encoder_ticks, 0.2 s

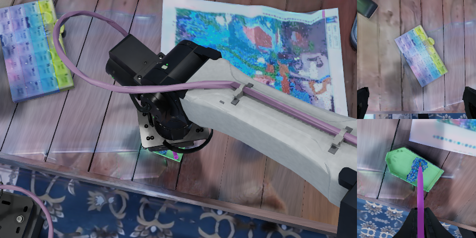R joints 61 114 86 -63 2 39, 184 9 95, 3 -2 -100, 38 -92 3, 6. L joints 13 75 91 -80 6 10, 276 353 317, 45 -1 -89, 1 -100 2, 90. Camera -5 5 717, 34 0 -94, 21 -97 8
2741,3340,3030,1330,2071,2487,6,2191,2906,3085,1141,2122,2166,90

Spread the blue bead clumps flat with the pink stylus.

2755,3341,3050,1312,2042,2514,0,2191,2906,3085,1141,2122,2166,90
